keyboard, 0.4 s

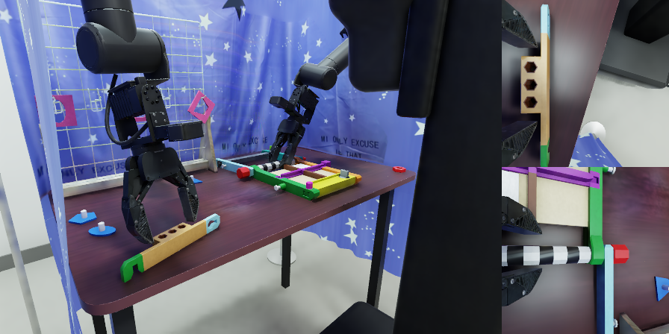R 84 255 937, -39 87 -31, -61 1 79, 47. L -144 259 465, 22 97 -15, -57 0 -82, 93. Camera 281, 0 27 96, 100 1 0

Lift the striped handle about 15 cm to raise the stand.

R> f1 x4 L> x5
